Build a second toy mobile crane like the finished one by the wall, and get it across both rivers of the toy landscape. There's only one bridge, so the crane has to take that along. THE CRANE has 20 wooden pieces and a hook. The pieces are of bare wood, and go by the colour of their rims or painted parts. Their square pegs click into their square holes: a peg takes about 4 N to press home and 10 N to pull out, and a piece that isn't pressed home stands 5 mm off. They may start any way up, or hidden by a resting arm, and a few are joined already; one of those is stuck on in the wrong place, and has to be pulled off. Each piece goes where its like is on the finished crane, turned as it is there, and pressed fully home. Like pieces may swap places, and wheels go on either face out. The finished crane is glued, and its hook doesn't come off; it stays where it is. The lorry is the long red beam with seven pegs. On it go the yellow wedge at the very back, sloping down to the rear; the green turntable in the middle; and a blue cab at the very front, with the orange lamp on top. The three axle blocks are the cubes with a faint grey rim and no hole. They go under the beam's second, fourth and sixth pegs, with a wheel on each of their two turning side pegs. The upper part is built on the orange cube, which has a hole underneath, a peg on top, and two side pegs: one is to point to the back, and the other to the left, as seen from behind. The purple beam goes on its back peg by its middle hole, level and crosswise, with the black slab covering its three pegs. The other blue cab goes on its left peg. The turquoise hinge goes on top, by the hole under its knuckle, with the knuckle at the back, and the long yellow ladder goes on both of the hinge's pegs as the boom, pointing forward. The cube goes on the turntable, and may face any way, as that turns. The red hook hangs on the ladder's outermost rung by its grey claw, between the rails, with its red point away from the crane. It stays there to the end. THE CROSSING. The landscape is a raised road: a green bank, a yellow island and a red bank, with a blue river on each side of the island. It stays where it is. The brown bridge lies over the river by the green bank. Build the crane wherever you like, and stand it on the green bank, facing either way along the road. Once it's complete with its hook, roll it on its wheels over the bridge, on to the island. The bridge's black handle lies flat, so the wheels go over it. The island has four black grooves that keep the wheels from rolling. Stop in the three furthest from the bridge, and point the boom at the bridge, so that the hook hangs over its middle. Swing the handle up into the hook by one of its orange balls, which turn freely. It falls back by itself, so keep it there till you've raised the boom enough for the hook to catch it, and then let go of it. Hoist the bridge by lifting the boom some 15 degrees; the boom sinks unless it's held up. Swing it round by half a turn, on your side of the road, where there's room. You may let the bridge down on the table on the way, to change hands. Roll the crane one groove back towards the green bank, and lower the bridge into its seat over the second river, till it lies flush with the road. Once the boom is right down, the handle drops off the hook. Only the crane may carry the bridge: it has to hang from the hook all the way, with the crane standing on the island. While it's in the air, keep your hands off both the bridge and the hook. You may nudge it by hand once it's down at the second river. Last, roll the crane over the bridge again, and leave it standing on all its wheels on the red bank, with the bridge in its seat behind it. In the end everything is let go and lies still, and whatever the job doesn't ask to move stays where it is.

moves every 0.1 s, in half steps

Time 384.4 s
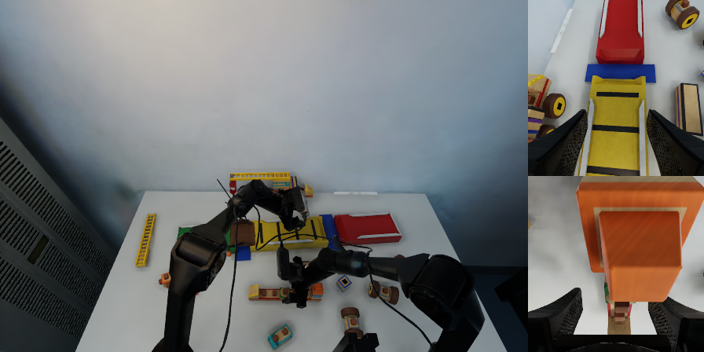C547 R510716324449586500500500400063 L526689375567573516514510401059

R494514497
R494514497
R494510497
R497506497
hold
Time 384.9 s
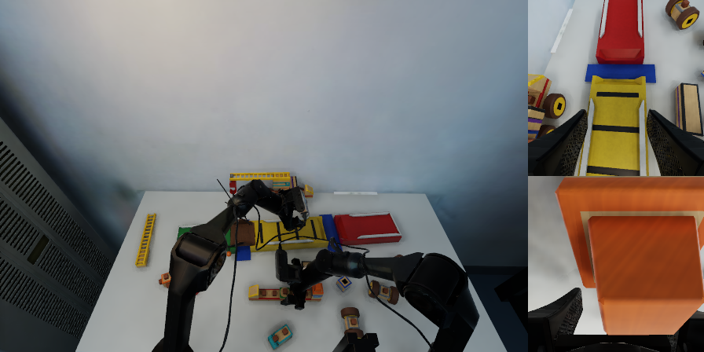C547 R509718323450586500500500400063 L526689375567573516514510401059

R501500499499500501460
R501500499499500501460
R500500497499500499460
R501502496499500499471
R503502497499500499471
